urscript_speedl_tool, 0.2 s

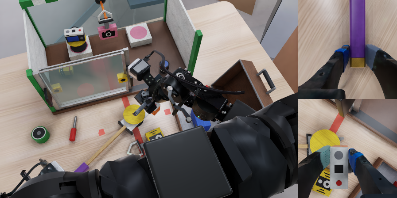R -13 681 380, -39 86 33, 66 1 75, 26. L -226 762 150, 39 80 45, 74 2 -67, 20. Camera 787, 0 88 48, 100 0 0

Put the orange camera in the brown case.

speedl(in_tool([-0.043, 0.100, -0.018, -0.38, 0.00, 0.58]), a=5) # right
rq_move(216) # right
speedl(in_tool([0.000, 0.000, 0.000, 0.00, 0.00, 0.00]), a=5) # left
rq_move(236) # left
